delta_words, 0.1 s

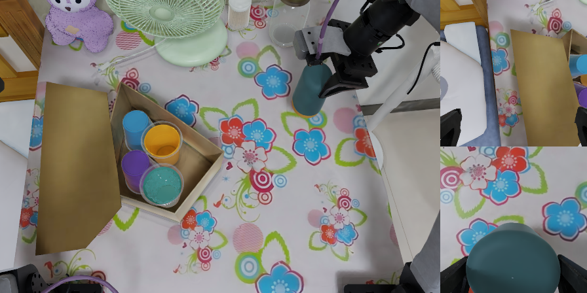R 184 548 381, -42 90 -7, -18 -1 98, 66. L -345 404 268, 0 89 45, 100 -1 1, 90. Camera 712, 0 92 40, 100 0 0

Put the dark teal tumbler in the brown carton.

R left 2 up 1 near 3 tipnear 1 cw 1 close 1 L right 0
